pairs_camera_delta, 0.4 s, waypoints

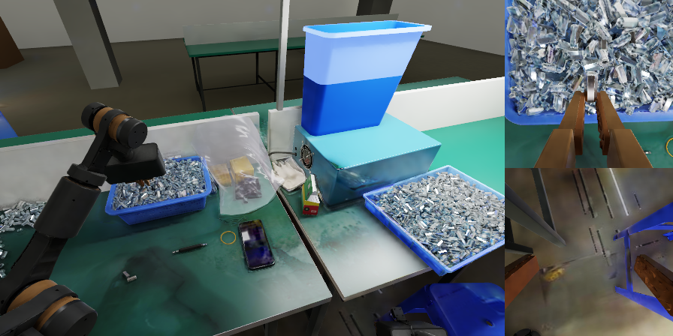R 428 488 746, 1 36 93, 100 -2 -1, 72. L -303 41 675, -9 48 87, 97 -17 19, 8. Base. Camera 590, -2 -80 -60

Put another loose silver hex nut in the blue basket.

R: position x=+0 y=+0 z=+0 rotation rx=+0.0 ry=+0.0 rz=+0.1 | L: position x=+1 y=+1 z=+9 rotation rx=+0.2 ry=+0.1 rz=+0.0 grip=-8
